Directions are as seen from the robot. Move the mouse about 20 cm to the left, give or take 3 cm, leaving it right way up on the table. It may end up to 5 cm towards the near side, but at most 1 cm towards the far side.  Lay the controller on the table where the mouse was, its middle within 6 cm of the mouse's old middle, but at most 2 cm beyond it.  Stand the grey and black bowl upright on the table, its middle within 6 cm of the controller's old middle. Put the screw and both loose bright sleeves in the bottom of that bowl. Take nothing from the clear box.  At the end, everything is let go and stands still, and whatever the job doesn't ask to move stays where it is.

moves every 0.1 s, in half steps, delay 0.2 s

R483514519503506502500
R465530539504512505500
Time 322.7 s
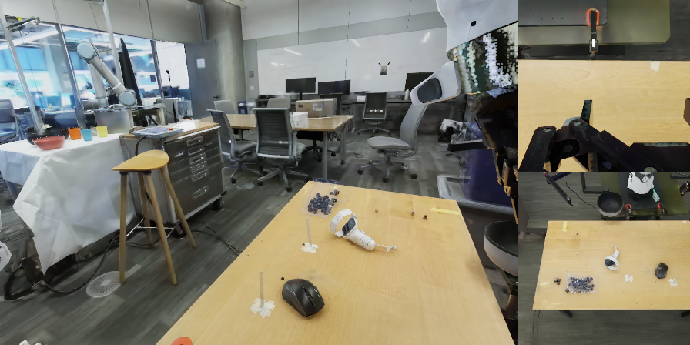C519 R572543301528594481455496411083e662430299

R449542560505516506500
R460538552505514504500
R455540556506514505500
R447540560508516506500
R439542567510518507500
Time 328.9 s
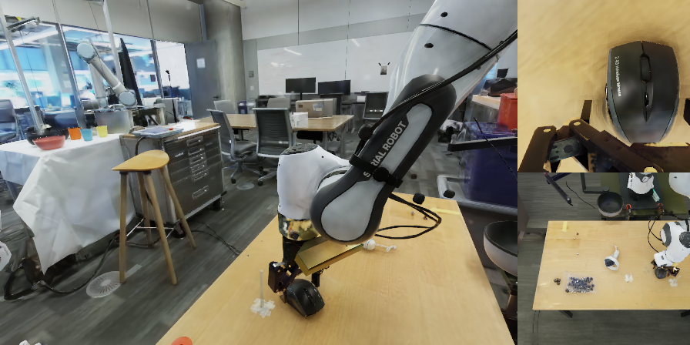C519 R518616363500600500412500453083e598471331

hold
hold
R501502498500502500460
R501502498500502500460
R500500497500502500460
R501500498498502499460
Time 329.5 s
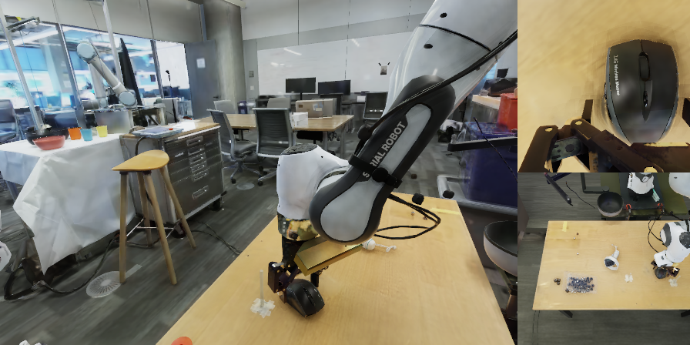C519 R517616363500600500411500454082e598471331

R501500498498502499460
R501500498498500499460
hold
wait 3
R501490498
R501480496
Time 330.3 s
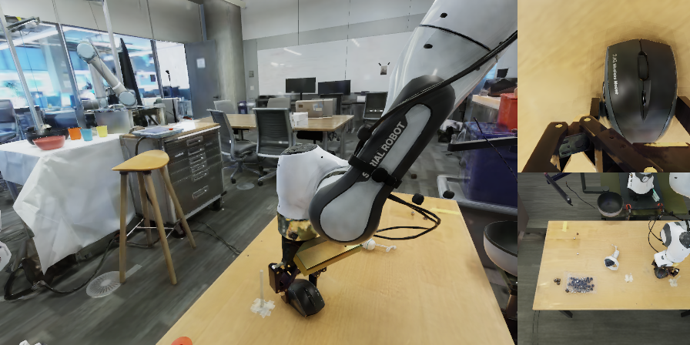C519 R517616363500600500411500454071e598471331

R502458491
R503438490
R506440492
R509450494
R514464495
R516476495
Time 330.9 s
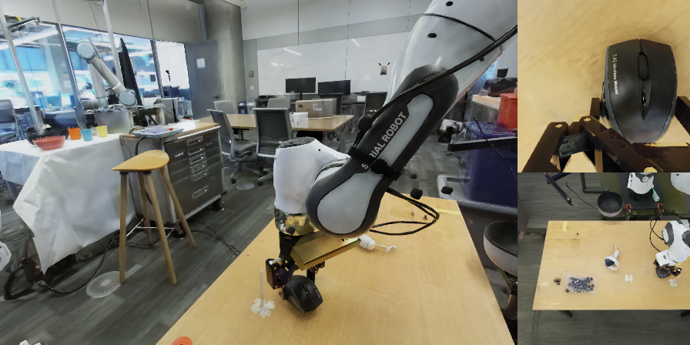C519 R516611362500600500411500454071e598469330

R516484495
R514488495
R508494496
R504496498
hold
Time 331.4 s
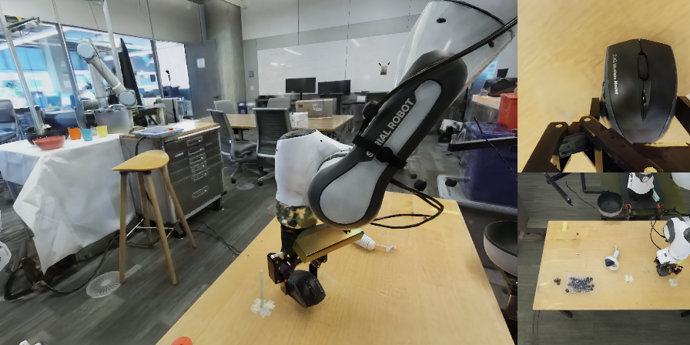C519 R517608362501600500411501454071e600466329

hold
R496502502
R496502502
R496502502
R496502502
R496502502
R496502502
R496502502
R484500475
R472496448
R464494432
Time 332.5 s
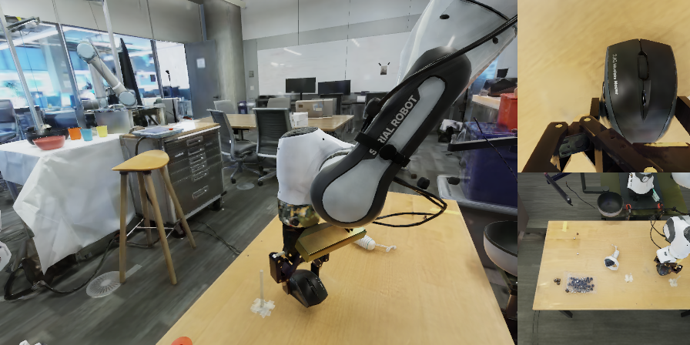C519 R518607361501600500411501454071e600466328

R458492417
R456490413
R456490413500506500490
R465492430500506500490
R467492432500508500490
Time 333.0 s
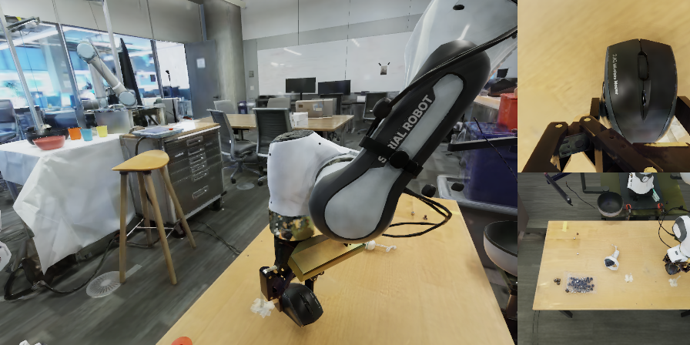C519 R512606348500600500413500452071e599465323

R466492429500508497490
R462492421500506497490
R465494433500506497490
R462500428500506497490
R460508427500506497490
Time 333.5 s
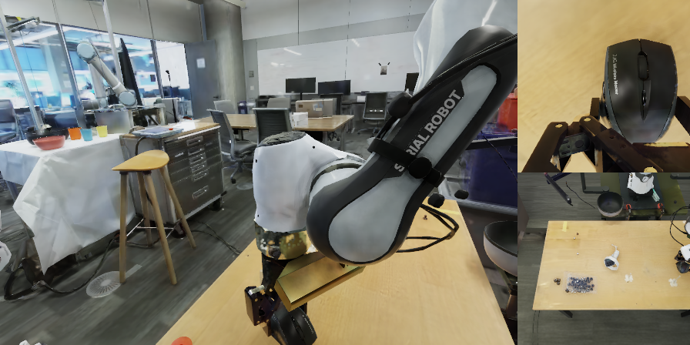C519 R506604334500600500412500452071e597466317

R459512426498506499490
R464516442500506500490
R470532457501506498490
R476544472500506497490
R479550481500506497490
